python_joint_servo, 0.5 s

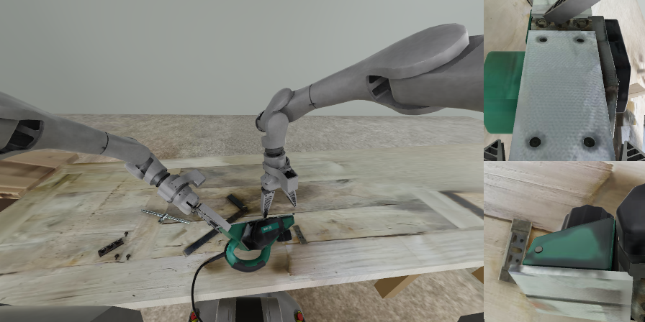R joints 39 -13 -132 -71 -2 63 55, 317 -115 114, -11 -17 -98, -38 92 -11, 119. L joints -32 50 140 -84 -96 34 -66, 226 88 134, -35 -79 -51, -49 -30 82, 85. Base. Camera -117 27 610, 84 0 -54, 1 -100 1
right.servo_j([0.678, -0.231, -2.299, -1.247, -0.039, 1.100, 0.957])
right.gripper.move(0.119)
left.servo_j([-0.559, 0.865, 2.444, -1.472, -1.671, 0.596, -1.145])
left.gripper.move(0.085)
base.move(0.000, 0.000, 0.000)

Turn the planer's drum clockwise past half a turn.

right.servo_j([0.714, -0.283, -2.309, -1.331, -0.055, 1.071, 0.954])
left.gripper.move(0.060)
